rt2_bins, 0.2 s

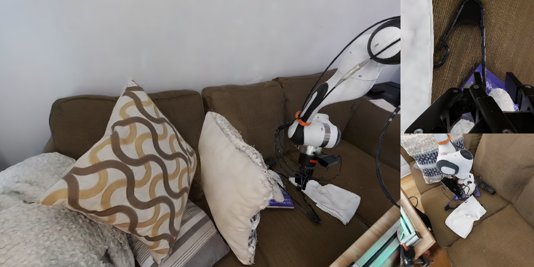R 387 -54 123, -30 24 -93, -9 96 27, 35. Camera 73 722 858, 69 -45 -57, -51 -86 6

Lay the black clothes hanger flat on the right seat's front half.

0 128 128 128 128 128 128 151
